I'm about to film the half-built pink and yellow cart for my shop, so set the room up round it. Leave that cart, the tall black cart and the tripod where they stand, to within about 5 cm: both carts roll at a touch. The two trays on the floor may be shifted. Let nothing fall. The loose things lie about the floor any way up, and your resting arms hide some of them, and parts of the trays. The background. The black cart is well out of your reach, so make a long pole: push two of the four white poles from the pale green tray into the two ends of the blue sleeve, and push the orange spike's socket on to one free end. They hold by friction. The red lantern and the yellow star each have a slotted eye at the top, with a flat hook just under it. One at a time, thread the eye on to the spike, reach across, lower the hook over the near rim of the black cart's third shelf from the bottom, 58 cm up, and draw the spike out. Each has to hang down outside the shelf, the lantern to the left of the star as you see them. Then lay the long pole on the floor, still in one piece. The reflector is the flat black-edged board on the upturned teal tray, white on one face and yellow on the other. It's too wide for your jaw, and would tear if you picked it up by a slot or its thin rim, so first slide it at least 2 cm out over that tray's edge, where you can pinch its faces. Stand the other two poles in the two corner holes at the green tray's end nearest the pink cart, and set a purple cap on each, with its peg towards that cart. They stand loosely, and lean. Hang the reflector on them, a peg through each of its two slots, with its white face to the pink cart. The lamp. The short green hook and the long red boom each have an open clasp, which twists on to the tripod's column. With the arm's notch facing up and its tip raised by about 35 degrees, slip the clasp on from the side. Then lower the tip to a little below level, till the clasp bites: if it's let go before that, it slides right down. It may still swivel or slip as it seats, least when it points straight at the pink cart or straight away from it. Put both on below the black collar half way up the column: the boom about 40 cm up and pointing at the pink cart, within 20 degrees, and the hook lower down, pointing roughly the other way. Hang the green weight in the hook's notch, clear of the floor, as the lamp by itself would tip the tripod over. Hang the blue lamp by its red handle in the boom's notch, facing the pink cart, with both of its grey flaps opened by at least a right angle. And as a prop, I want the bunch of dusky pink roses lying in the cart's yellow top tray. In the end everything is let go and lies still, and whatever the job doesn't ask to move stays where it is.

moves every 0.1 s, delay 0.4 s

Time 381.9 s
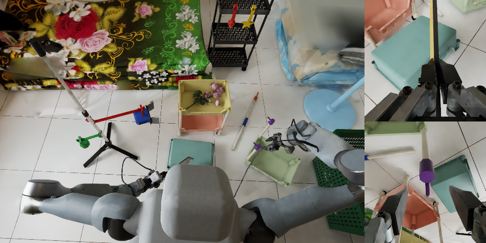C563 R618787363472594519446500416052e633651284 L490818333570554547555500417005e375716282

R494494478 L509499501495500496496
R489497479499504504500 L512499500494501495496
R485497474498507508500 L517500500490500491496
R485499473497506508500 L516500501491500492496
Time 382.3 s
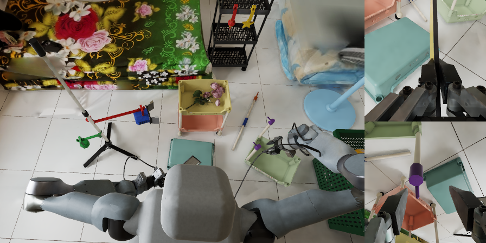C563 R617785354472594518446500416052e633649279 L498817331577551538555479419005e376718284

R484502482497507510500 L516502501490500492496
R480505488496510513500 L520501501487501489496
R479508491495512514484 L523502502486501487496
R481509494495512514484 L521505504486500487496
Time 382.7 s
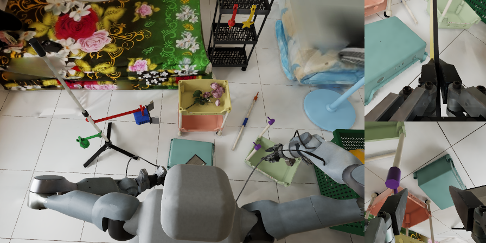C563 R612784344465592518440492421052e634648271 L505818331582547532552462424005e378723288

R481509495495512514488 L520507503486500487496
R482511495495512514500 L519508502486500487496
R482510495495512514500 L518508503487500487496
R482510495495512514500 L518508503487500487496
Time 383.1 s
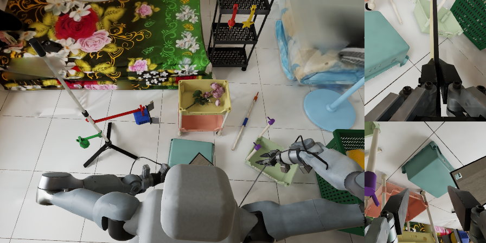C563 R604786342452586519432477430039e637652268 L513818331589538524544441432005e381729291

R482510495495512514500 L516508504486499487496
R481511495494512515500 L515508504486499487496
R481511494494512515500 L514508505487499487496
R482510495495512514500 L514508506487498487496
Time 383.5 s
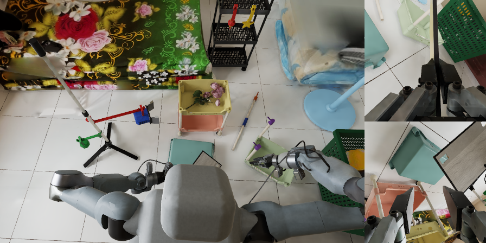C563 R597789340439576523427459445037e642661266 L522820331595524518530421446005e388739296

R482510495495512514500 L512508507487498487496
R481510494495512514500 L511507506487498486496
R481511494494512514500 L509506508487496486496
R481510494494512515500 L508505508487495486496
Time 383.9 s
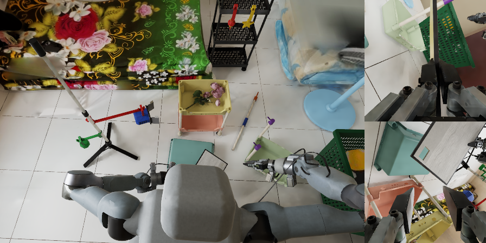C563 R590793339429565529430441461037e647670264 L529822333598509517515408464005e396749298

R480510495495512515500 L506503508488495486496
R481510495495512514500 L505502510489495486496e523521496
R483509495495511513500 L501500510490494487496e520518495
R485508495496509511500 L499499507492494489496
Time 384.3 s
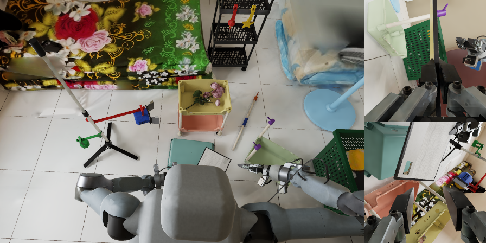C563 R582797338423550538440423479037e650682259 L534823335597490522494401485005e406760296

R488507496497508509500 L498498504494495491496
R493504497498504505500 L499498503497497494496
R493503497498503505500 L498498504498498495496
R493502499498504505500 L496497504497497495496
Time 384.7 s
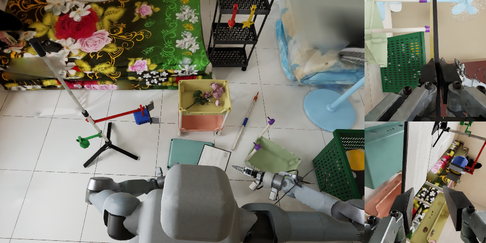C563 R577800336421541546450414491037e651691256 L535822339593478531479402496005e412766295

R493504498498505506500 L495497504497496494496
R493504498498504505500 L495497502497496494496
R493504497498504505500 L496497503497496494496
R495503498499504504500 L496497503498497495496
